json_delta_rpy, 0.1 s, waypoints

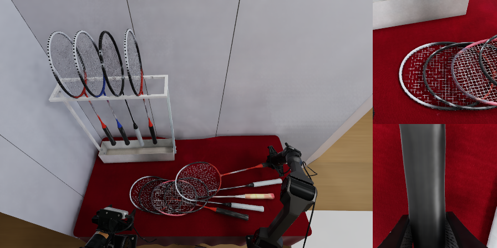R 391 -449 110, 27 8 -96, -94 -22 -28, 23. L 109 286 259, 79 -17 -59, -19 -98 4, 100. Camera -120 1 1124, 62 1 -78, 0 -100 -2

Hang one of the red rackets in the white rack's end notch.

{"right": {"position": {"x": 0.7, "y": -0.2, "z": 4.2}, "rotation": {"roll": 0.2, "pitch": -0.5, "yaw": 0.1}, "grip": 0.00}}
